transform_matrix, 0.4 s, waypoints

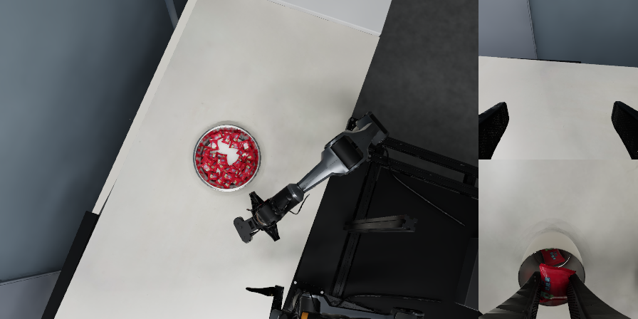R 226 87 91, 2 3 -100, 75 -66 0, 25. L 190 335 339, 92 12 -37, 13 -99 -1, 100. Camera 282 164 1463, 6 -16 -98, -93 -35 0
right matrix: 0.659 0.752 0.021 0.226 0.751 -0.660 0.027 0.087 0.034 -0.002 -0.999 0.091; gripper: 0.025
left matrix: 0.368 0.128 0.921 0.190 0.043 -0.992 0.121 0.335 0.929 -0.005 -0.371 0.339; gripper: 0.100

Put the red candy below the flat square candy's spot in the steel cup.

right matrix: 0.660 0.751 -0.001 0.224 0.751 -0.660 0.001 0.087 0.000 -0.001 -1.000 0.072; gripper: 0.040
left matrix: 0.368 0.128 0.921 0.190 0.042 -0.992 0.121 0.335 0.929 -0.006 -0.370 0.339
